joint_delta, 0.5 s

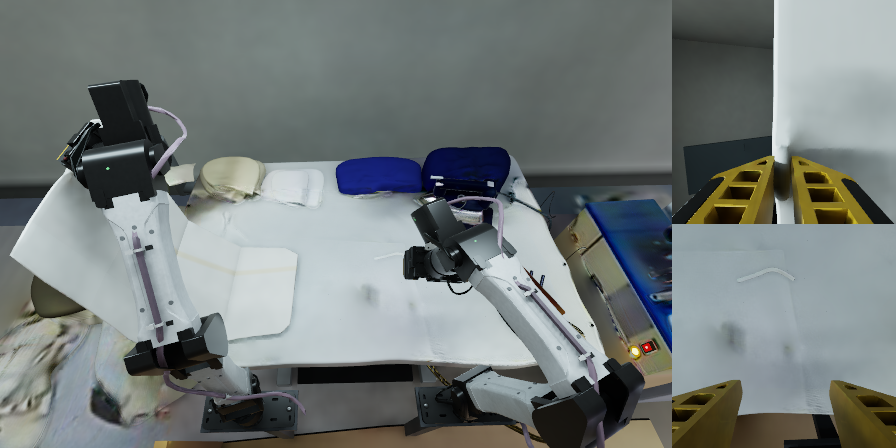R joints 24 71 70 -70 9 27, 246 -159 201, 35 -1 -94, -7 -100 -1, 58. L joints 15 96 133 -72 -50 55, 308 455 479, 31 88 -36, 0 -38 -92, 8. Camera -100 45 887, 56 -1 -83, -2 -100 -1

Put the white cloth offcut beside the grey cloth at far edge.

R474751585557485853492 L500500500500500500492
